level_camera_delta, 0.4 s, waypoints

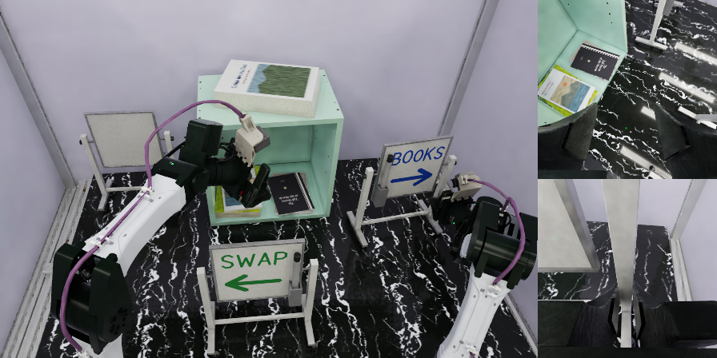R 459 834 805, -21 8 97, 98 0 21, 16. L -25 656 676, 73 46 51, 56 3 -83, 76. Camera 926, 0 68 73, 100 0 0

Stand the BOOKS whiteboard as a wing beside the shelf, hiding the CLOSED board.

R465498473502490502484 L560499483493518504499
